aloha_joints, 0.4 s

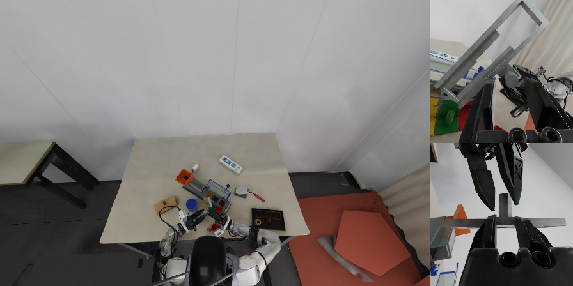R joints -51 -53 79 -19 -36 7 -46, 257 28 190, 38 83 41, -24 -34 91, 20. L joints 0 20 20 -44 -62 54 -29, 242 56 194, 57 -81 11, -77 -48 41, 31. Camera -47 -39 1093, 65 4 -76, 3 -100 -3
[0.005, 0.354, 0.342, -0.767, -1.080, 0.950, -0.508, 0.38, -0.882, -0.924, 1.381, -0.330, -0.635, 0.124, -0.803, 0.24]

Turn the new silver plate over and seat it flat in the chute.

[-0.004, 0.371, 0.298, -0.757, -1.089, 0.920, -0.471, 0.37, -0.883, -0.924, 1.381, -0.329, -0.635, 0.124, -0.803, 0.00]
